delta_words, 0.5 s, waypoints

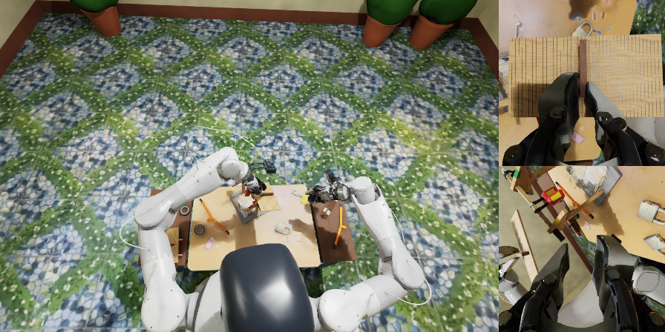R 294 1089 417, -76 63 17, 50 73 -46, 23. L 79 1012 400, 57 80 -17, 25 -36 -90, 7. Camera 1324, 2 89 46, 100 -2 0

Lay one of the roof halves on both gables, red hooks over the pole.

R right 96 down 85 away 11 tipaway 8 cw 9 tipright 35 open 1 L left 8 down 59 away 77 tipaway 13 ccw 8 tipleft 26 close 7
